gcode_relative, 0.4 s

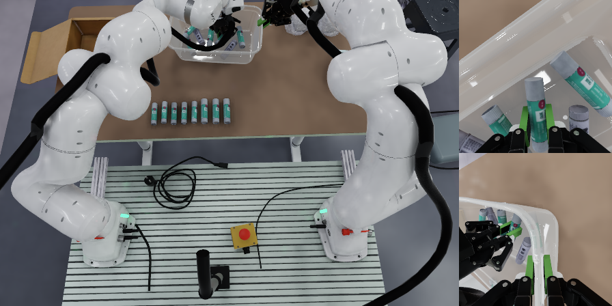R 664 -160 97, 6 64 -77, -7 -77 -64, 15. L 672 -14 20, 14 -10 -99, -56 -83 0, 22. Camera -163 -17 1006, 34 -1 -94, -3 -100 0

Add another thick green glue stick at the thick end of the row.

T1 G91 G1 X0.0 Y0.0 Z0.0 A0.0 B0.0 C0.0 S0.0
T2 G91 G1 X-21.6 Y0.7 Z73.2 A-0.1 B-0.1 C1.6 S0.2
